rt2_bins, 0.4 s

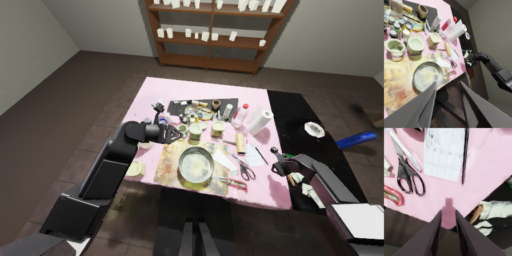R 335 -447 100, 1 0 -100, 37 -93 0, 27. L 421 83 368, 23 -74 -63, -38 -66 65, 44. Base. Camera 219 24 776, 50 0 -87, 0 -100 0

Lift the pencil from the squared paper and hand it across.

0 128 128 128 128 128 128 182 128 128 128 128 128 128 142 143 127 129
